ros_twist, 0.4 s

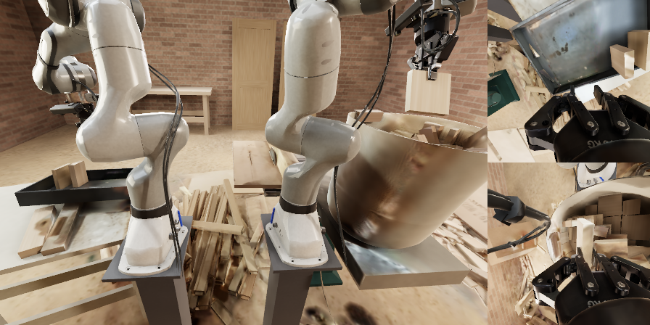R 65 -574 498, -48 11 -87, 87 -4 -49, 18. L 419 589 170, -6 -12 -99, 26 96 -13, 40. Camera -531 2 533, 89 -8 -45, -8 -100 3

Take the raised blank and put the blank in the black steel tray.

right_twist: {linear: {x: 0.242, y: 0.143, z: 0.011}, angular: {x: 0.31, y: -0.24, z: -0.07}}
right_gripper: {position: 0.000}
left_twist: {linear: {x: -0.023, y: -0.231, z: 0.109}, angular: {x: -0.27, y: -0.27, z: -0.54}}
left_gripper: {position: 0.041}
